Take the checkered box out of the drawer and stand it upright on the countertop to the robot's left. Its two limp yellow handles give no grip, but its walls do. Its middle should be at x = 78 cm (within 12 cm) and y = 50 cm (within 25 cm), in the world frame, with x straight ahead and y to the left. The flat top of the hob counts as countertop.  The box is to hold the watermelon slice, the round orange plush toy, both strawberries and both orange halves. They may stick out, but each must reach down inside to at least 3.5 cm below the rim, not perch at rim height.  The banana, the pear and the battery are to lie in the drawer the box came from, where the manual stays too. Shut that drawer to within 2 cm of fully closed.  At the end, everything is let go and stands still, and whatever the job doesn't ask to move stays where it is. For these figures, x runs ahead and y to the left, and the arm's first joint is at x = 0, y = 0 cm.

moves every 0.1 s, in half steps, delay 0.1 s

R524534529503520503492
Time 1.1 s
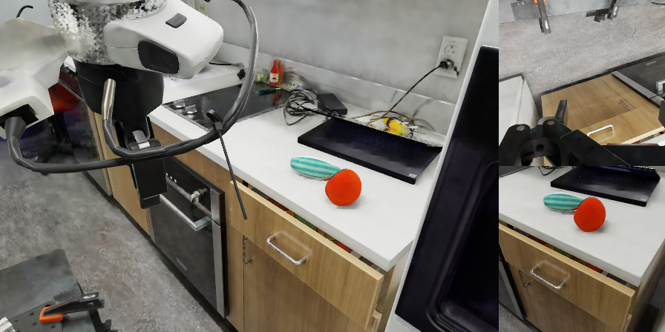C531 R471557342491597524456474586087e366474287

R548566556507538504492
R566598581511554507487
R573616593512562511493
R577622596511564513487
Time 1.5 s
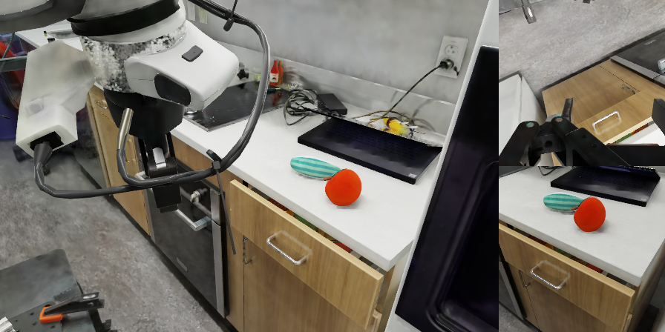C531 R479567351495595532475468591073e374470291

R579622595511566513492
R579620593509566513486
R582620591509566513492
R584620590507566512487
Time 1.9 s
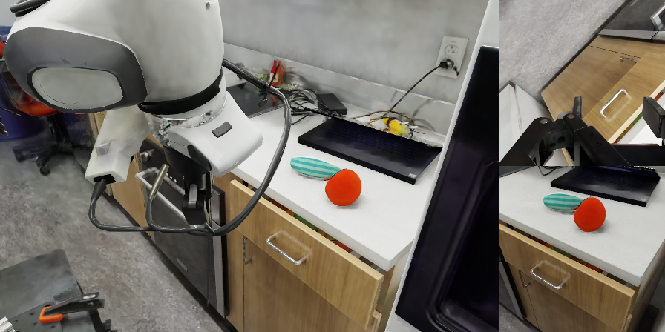C531 R489584365502592540508460591057e394463302

R591620589508566510493
R597620589508568510487
R599622587506566510492
R604626585506562508487
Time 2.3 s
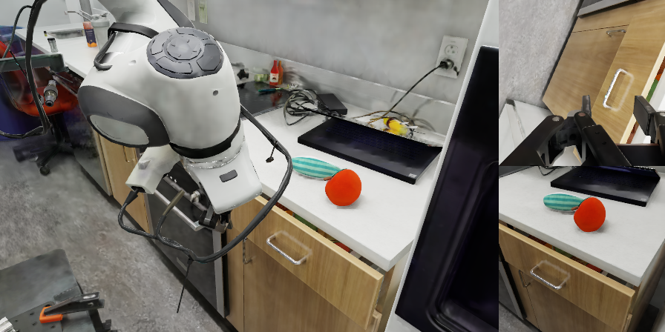C531 R500602381512589545546455577040e417465324

R606630587505560505493
R597630583503548505492
R587630580501540502500
R573626570500524500500
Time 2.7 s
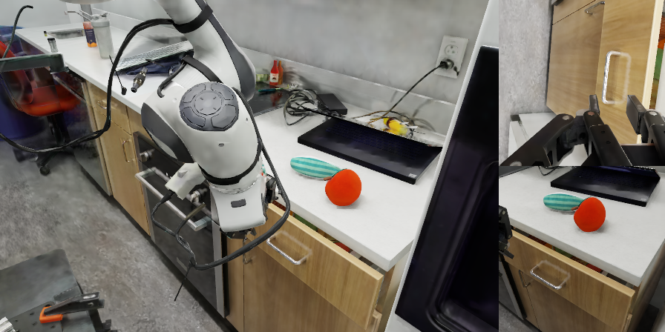C531 R510617391519588544564455562031e430473343

R562622563499514498500
R547586543497506497500
R535550525
R523520514
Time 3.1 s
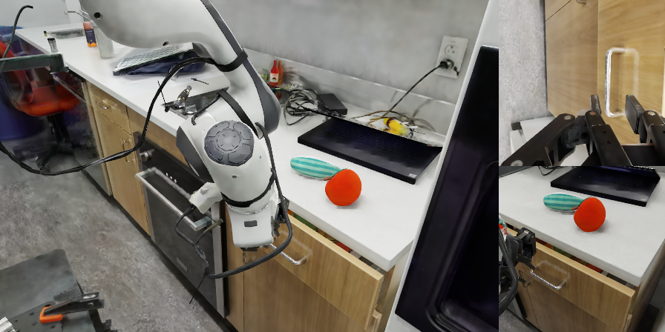C531 R515632398520589542568457559031e439483355

R516500508
R513492507
R509492504
R506494501
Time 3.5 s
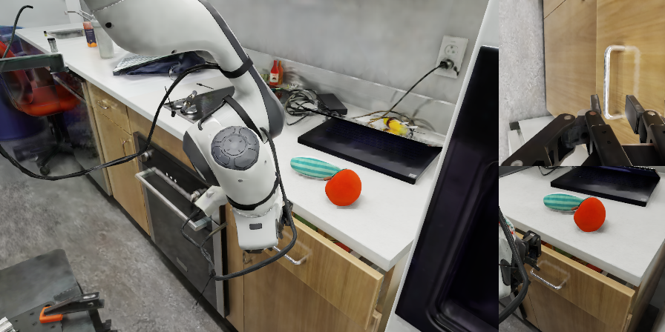C531 R517633399521588542568456559031e441486357

hold
hold
hold
hold
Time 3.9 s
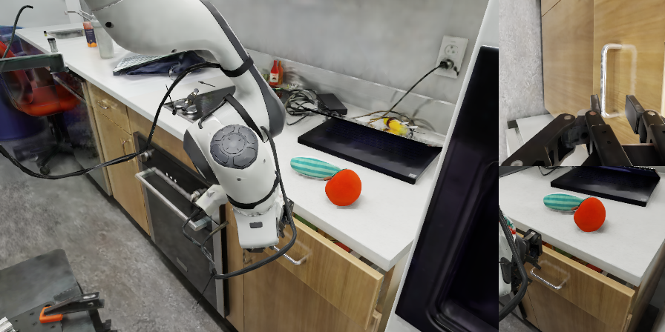C531 R518632399522588542567455559031e441486357

hold
hold
R508518510
R515536522
R520560534
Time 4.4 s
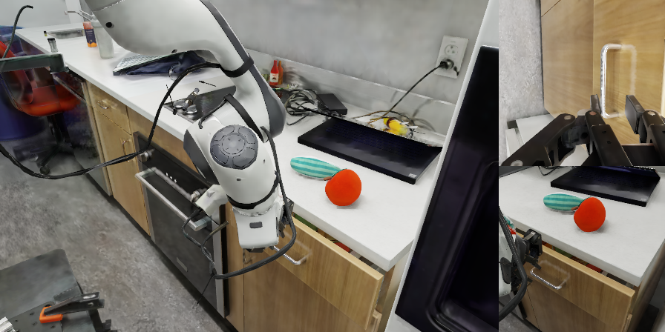C531 R518633400522588542567455559031e441487358

R525582539
R525590538
R524590535
R522578528
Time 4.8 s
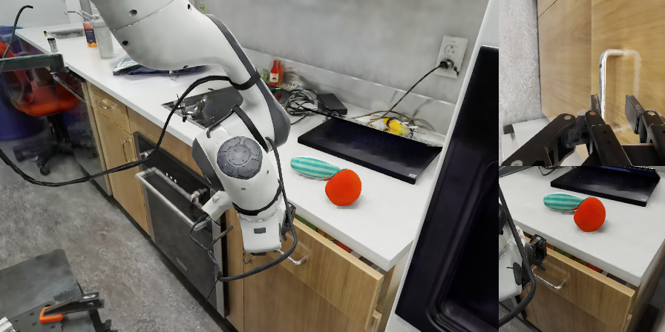C531 R520642405522588542568455559031e445494363

R519566523
R514548518
R509534513
R506522510502498499470
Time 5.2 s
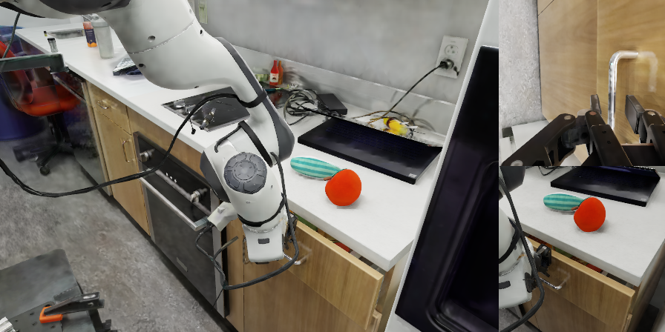C531 R522650407522588541568456559029e448500367

R504514507502498500470
R502510507502498500473
R502508507502498500484
R501510504502498500492
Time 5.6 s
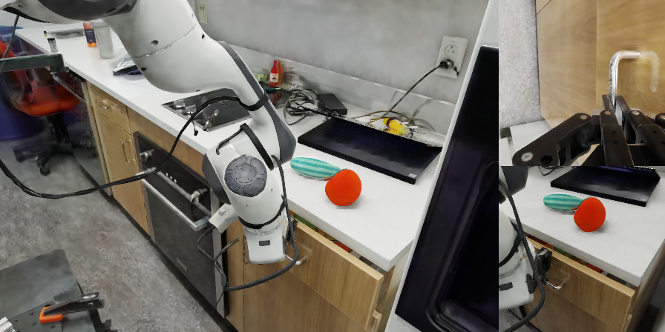C531 R522650408523588541567455559008e448501367

R501510504502498500492
R501510504502498500492
R501510504
R501510504
R499510504
R499510504
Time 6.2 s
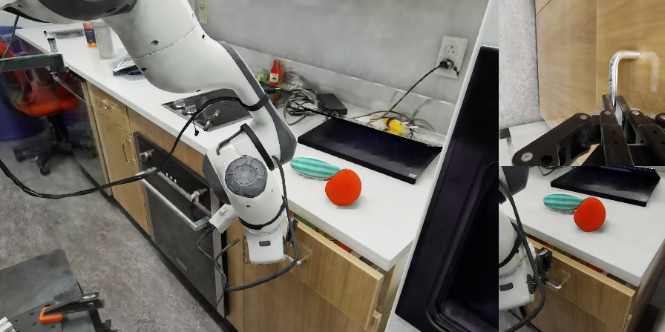C531 R522650408523588542567455558008e448501367

R479508484
R457506466
R425506437
R391506408
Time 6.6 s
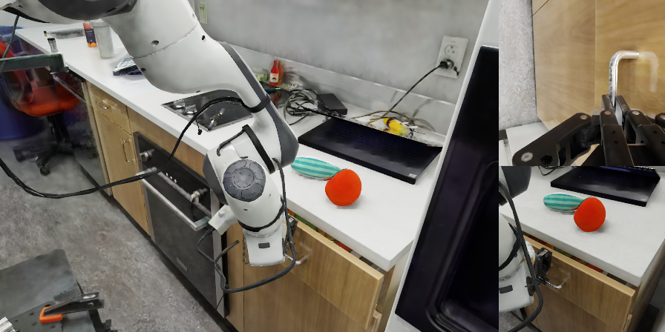C531 R522650407525586544566452557009e447500367

R361506382494500507492
R342506367492500508492
R334506358492500508492
R331506355492500508492
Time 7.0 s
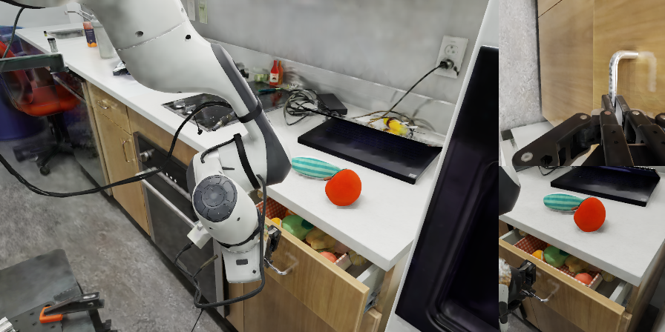C531 R507650395526585546566450557009e444494364

R331506355491500510492
R332506358491500510492
R334506358491500510492
R336506359492500508492
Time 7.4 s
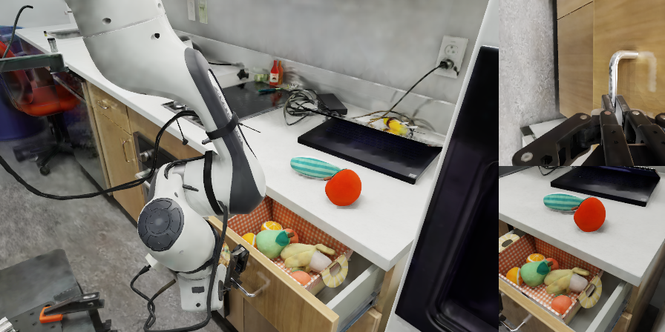C531 R492650382526585546566450557009e440488361

R358506379492500508492
R380506397492500508492
R415506429491500510524
R445506455492500508524
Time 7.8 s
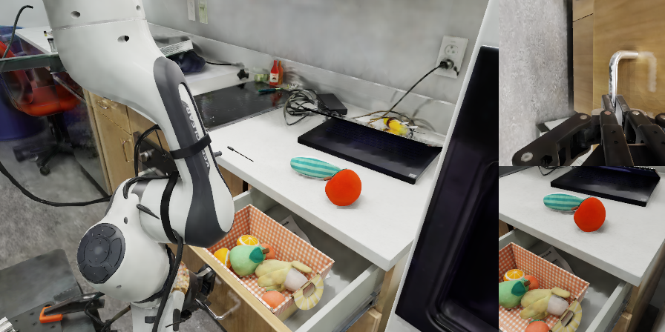C531 R479650370525585545566451557010e438485358

R462504470492500508523
R472500480495500505513
R475496483495500505500
R477494486495500505500
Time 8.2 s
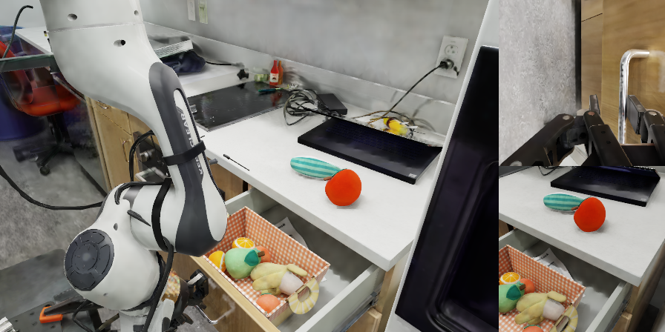C531 R477651368524587544566453558033e438485359

R479494486495500505500
R479494484495500505500
R481492485
R483492487
R483492487
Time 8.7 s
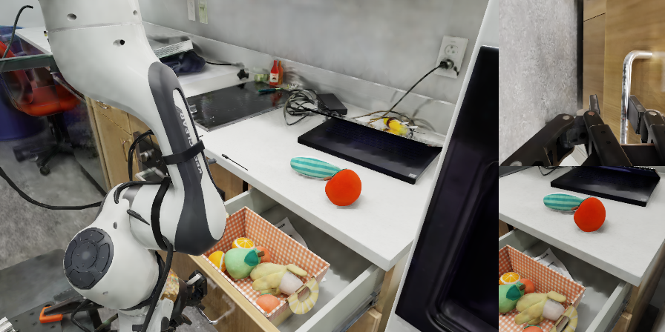C531 R476651367523588543566454559033e437485359

R486492490
R489494493
R495496497
hold
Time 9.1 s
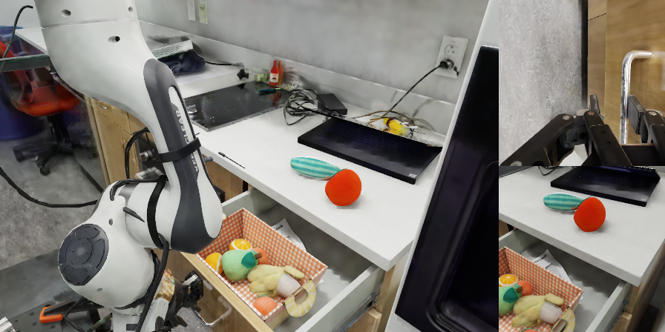C531 R474651366522588541568455559033e437484358

hold
R503500505
R503502505
R503502505
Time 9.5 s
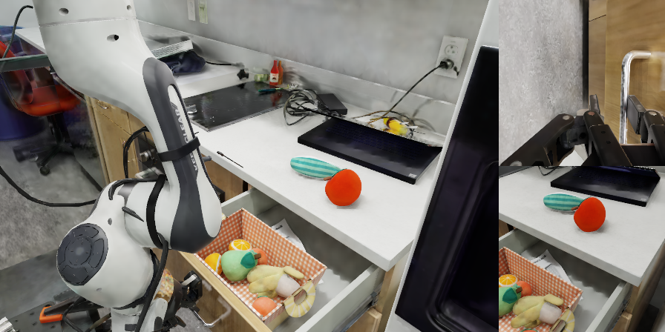C531 R474650366522588542567456559033e436482356

R503502505
R503502505
R503502505
R503502505
R503502505
R496470491
R491440477
R501394471
R514354470
R541338486501488496500
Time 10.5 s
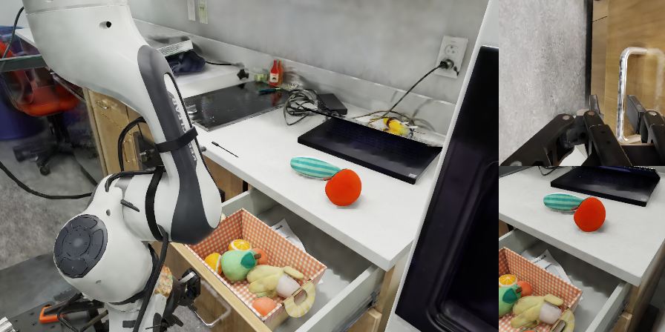C531 R474640362519590539567459562033e431475347

R562338499499472496500
R575372507495458495500
R576408509489450495500
R572444508485444496500
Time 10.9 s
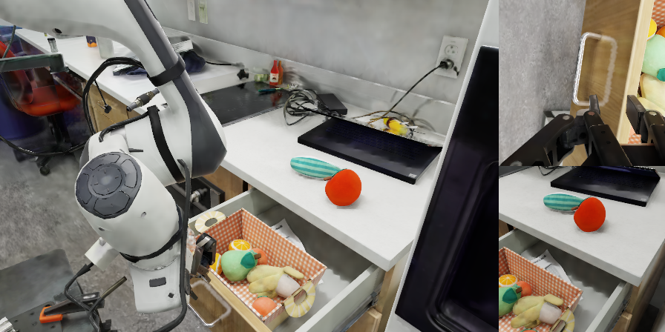C531 R484623363512591540553460575033e424467333

R572470508482440497500
R576484509480440499500
R578492512481440501500
R578498510481442503495
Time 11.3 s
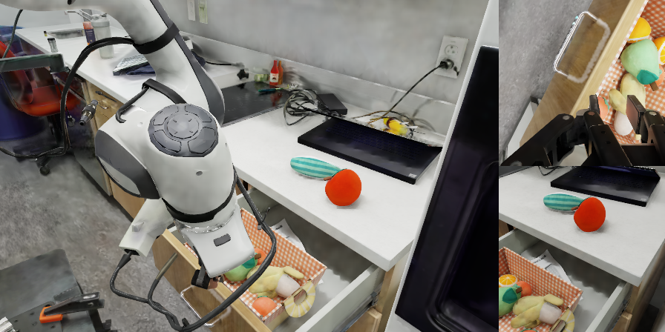C531 R496616365502595532519469593032e424466330

R580502508480440505495
R581508506480440505500
R583512505480438505500
R585522499485436502500
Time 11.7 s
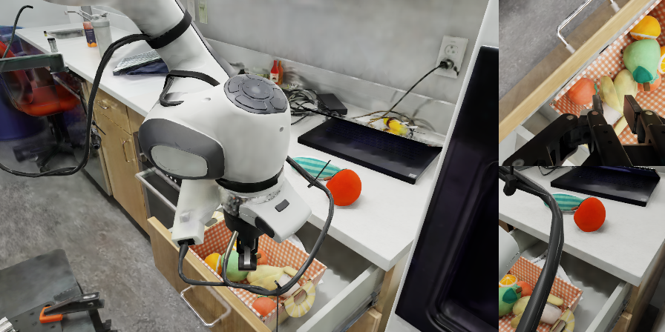C531 R505614367495597523493477597028e428468334

R586530495487434501500
R584544488494432500500
R582554486500430502500
R578562485506428501500
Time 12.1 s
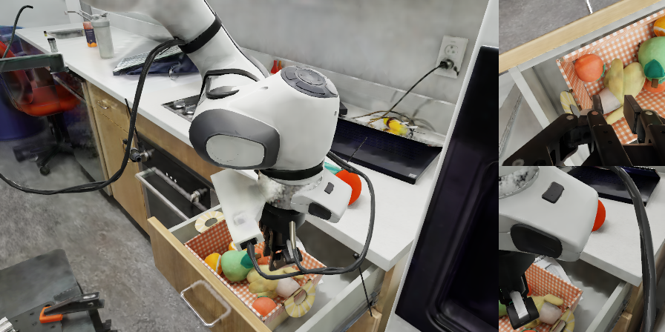C531 R516617367491598516461482590028e436474340

R579568483510428501500
R556556492510450502500
R533540500507470504500
R516526510507484506500
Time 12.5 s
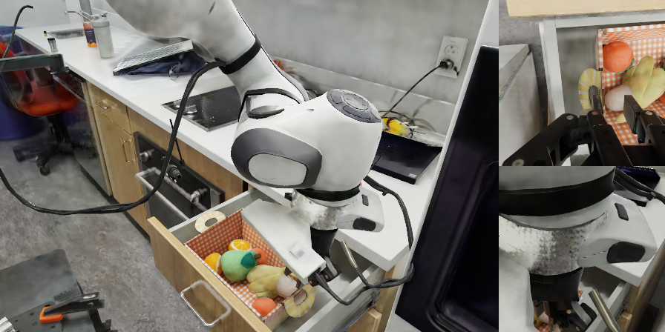C531 R525623363488598514438482576028e444480343

R504514517507492506500
R502510517507494506500
R501510513507496506500
R502510507505498503500
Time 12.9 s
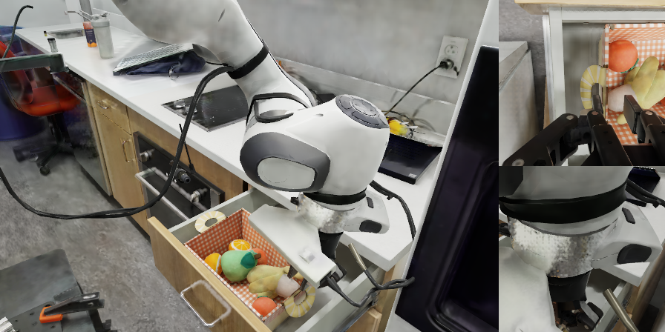C531 R526624364486598515436480574028e446481344

R503510503
R501506502
hold
hold
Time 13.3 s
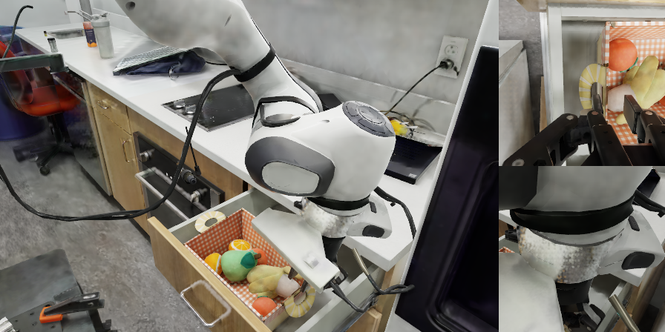C531 R526625365485598516435478573028e447482344

hold
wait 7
R503526505
R510552511500498500500
R507574514
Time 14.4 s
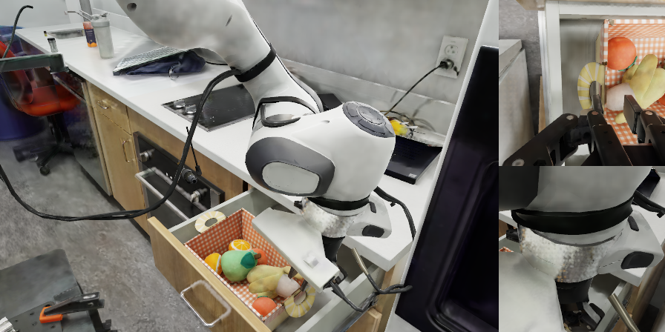C531 R526626366485597517436477573028e448484345

R507590512
R508590510
R506582510
R508564508
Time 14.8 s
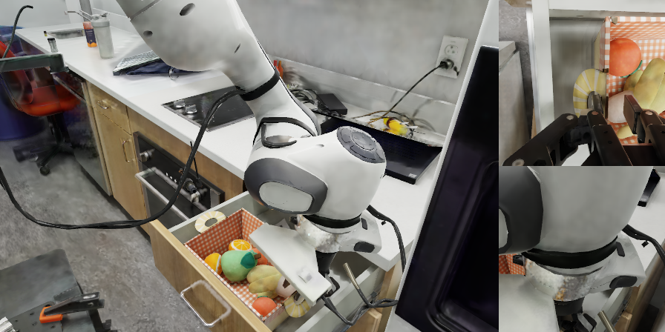C531 R524637368483597517436476573028e452489348

R508548508
R511534505
R512524503
R512516501501498496473
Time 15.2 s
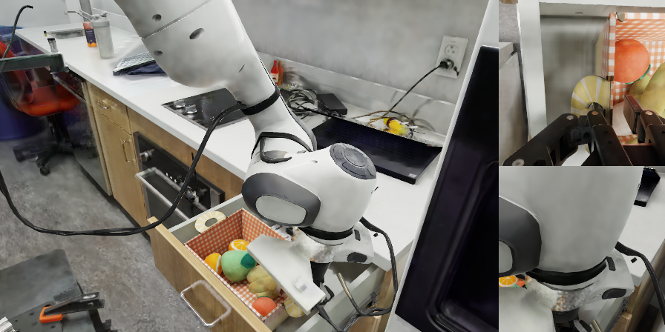C531 R523642369483597516436477573028e454492350

R513512499501498496473
R513512497499500496477
R511512499499500496487
R510512501499498496494
